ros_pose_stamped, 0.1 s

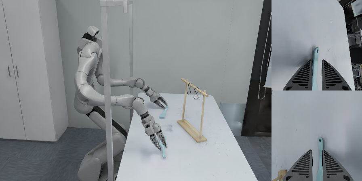R 376 -419 57, 49 -11 -86, -87 -1 -50, 33. L 420 313 33, 71 9 -70, 70 -14 70, 33. Base. Camera 301 -1808 955, -7 94 -34, 100 7 0
right_pose: {position: {x: 0.3765, y: -0.4191, z: 0.0567}, orientation: {x: -0.676, y: 0.689, z: -0.221, w: 0.142}}
right_gripper: {position: 0.0326}
left_pose: {position: {x: 0.4203, y: 0.3126, z: 0.0329}, orientation: {x: 0.685, y: 0.616, z: 0.321, w: 0.221}}
left_gripper: {position: 0.0326}
base: {forward: 0.0000, left: 0.0000, turn_left: 0.000}

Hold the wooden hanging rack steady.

right_pose: {position: {x: 0.3767, y: -0.4191, z: 0.0565}, orientation: {x: -0.676, y: 0.689, z: -0.221, w: 0.142}}
right_gripper: {position: 0.0338}
left_pose: {position: {x: 0.4163, y: 0.3139, z: 0.0448}, orientation: {x: 0.684, y: 0.616, z: 0.323, w: 0.220}}
left_gripper: {position: 0.0340}
base: {forward: -0.0002, left: -0.0001, turn_left: -0.001}
